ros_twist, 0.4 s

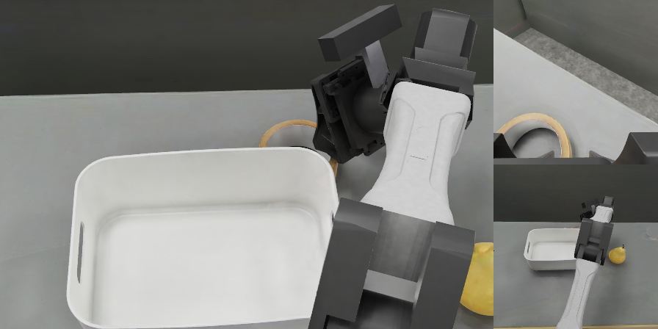R 524 -319 34, 76 26 -59, 29 -96 -4, 41. Camera 12 7 721, 58 -24 -78, -38 -92 0

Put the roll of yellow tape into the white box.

twist: {linear: {x: 0.017, y: 0.003, z: -0.021}, angular: {x: 0.00, y: -0.01, z: 0.00}}
gripper: {position: 0.040}
